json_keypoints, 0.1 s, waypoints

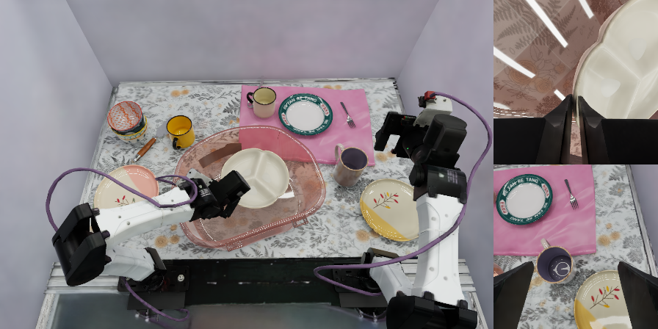R 298 -351 285, 91 -6 -41, -10 -99 -8, 91. L 200 79 99, 54 -4 -84, 71 -51 48, 5. Camera -186 20 958, 51 2 -86, 0 -100 -2
{"right": {"points": [188.7, -343.7, 334.9, 303.4, -296.4, 289.6, 291.9, -406.0, 280.9]}, "left": {"points": [135.1, 82.9, 199.8, 209.3, 72.1, 105.2, 191.2, 85.1, 92.9]}}

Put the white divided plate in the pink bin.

{"right": {"points": [188.7, -343.7, 335.0, 303.4, -296.4, 289.7, 291.9, -406.0, 281.1]}, "left": {"points": [130.5, 81.4, 157.1, 201.1, 72.4, 60.0, 187.1, 83.4, 50.9]}}
